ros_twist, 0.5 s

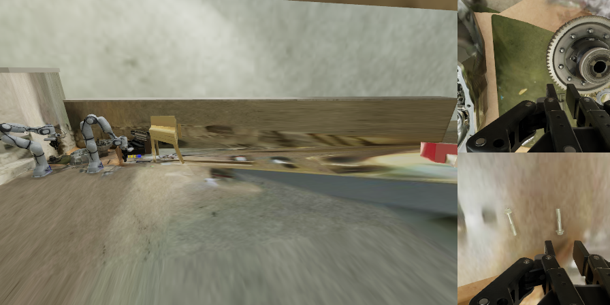R 66 -655 69, -8 7 -99, -99 10 8, 27. L 331 283 214, 0 0 -100, -1 100 0, 17. Camera -2819 -1555 1229, 92 -17 -36, -19 -98 0

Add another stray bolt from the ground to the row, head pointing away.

right_twist: {linear: {x: 0.000, y: 0.001, z: -0.001}, angular: {x: 0.00, y: 0.00, z: 0.00}}
right_gripper: {position: 0.027}
left_twist: {linear: {x: 0.000, y: 0.000, z: 0.000}, angular: {x: 0.00, y: 0.00, z: 0.00}}
left_gripper: {position: 0.017}
